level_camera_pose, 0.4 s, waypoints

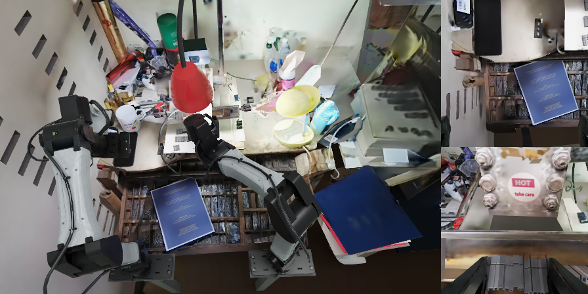R -79 705 578, -12 33 94, 99 3 12, 44. L -334 652 422, -3 89 46, 100 2 3, 98. Camera 850, -2 84 54, 100 2 0
R480676395488533594599503512044 L416663356497589546600502503098

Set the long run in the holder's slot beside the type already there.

R480676395488533594599502512041
